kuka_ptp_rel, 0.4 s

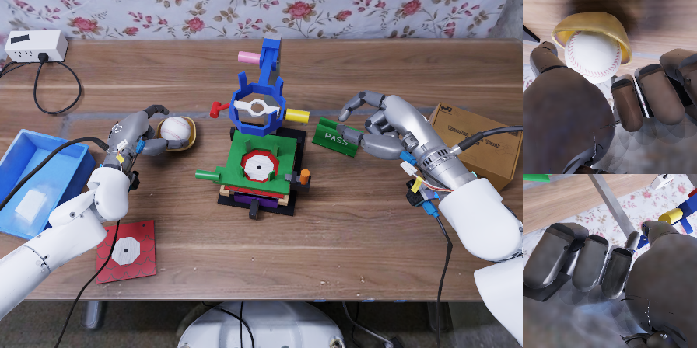R joints -69 -42 4 -134 4 -24 12, 533 -145 298, 31 81 -49, -93 37 4, 7, tips -41 -152 230, -40 -167 230, -19 -143 134, -1 -140 129, 18 -149 122. L joints 19 48 67 -79 -10 14 24, 690 196 51, 34 -52 -78, 85 53 1, 85, tips -72 117 227, -73 218 227, -29 149 127, -8 150 123, 8 157 114. Camera 149 -4 863, 46 -1 -89, -4 -100 -1

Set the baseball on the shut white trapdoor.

R: GRIP(8.9)
L: PTP_REL {A1 -0.07, A2 -0.45, A3 0.16, A4 0.50, A5 0.10, A6 -0.11, A7 0.10}
L: GRIP(87.5)
